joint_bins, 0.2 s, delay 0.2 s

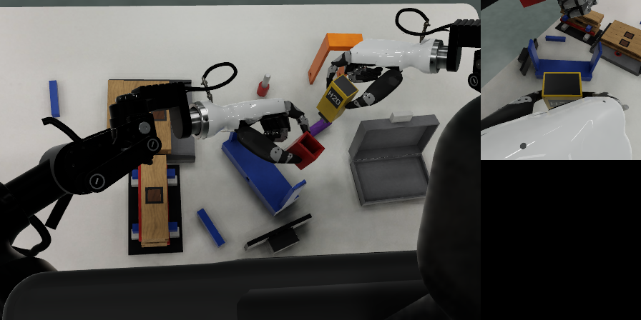R joints 79 -32 -23 59 -61 9 38, 427 -122 175, -45 62 -64, 81 59 0, 40, tips -36 116 223, -29 171 204, -40 120 159, -60 125 150, -80 130 142. L joints -44 31 -27 -93 60 -21 -4, 298 -29 230, -55 -83 -7, 84 -54 -8, 27, tips 36 122 223, 32 167 207, 41 123 159, 61 128 151, 82 134 144. Camera 5 181 879, 39 -16 -91, -6 -99 14

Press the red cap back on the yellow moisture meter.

142 115 129 146 125 131 129 0 128 128 128 128 128 128 128 128 128 128 128 128 128 128 128 128 128 128 128 128 128 128 0 128 128 128 128 128 128 128 128 128 128 128 128 128 128 128
